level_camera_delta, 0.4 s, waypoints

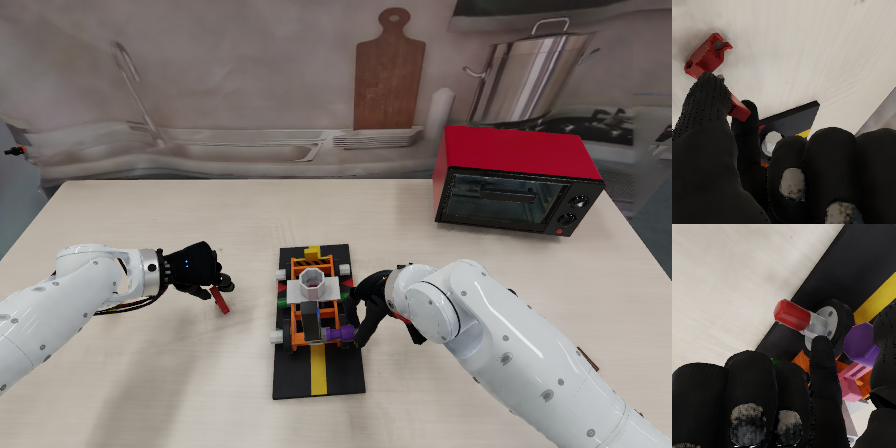R 32 606 301, -47 75 -46, 9 -47 -88, 35, tips -12 -131 195, -3 -180 191, -4 -127 90, 6 -125 86, 10 -127 69. L -257 635 403, 0 100 0, 75 0 66, 10, tips -15 149 186, -15 161 176, -11 134 94, -1 132 79, 10 126 67. Camera 699, -1 73 68, 100 2 0

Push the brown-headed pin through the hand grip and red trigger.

R539501499503509498493t502498499i501501500m500500500l500500500 L502466491498496493490m500500500
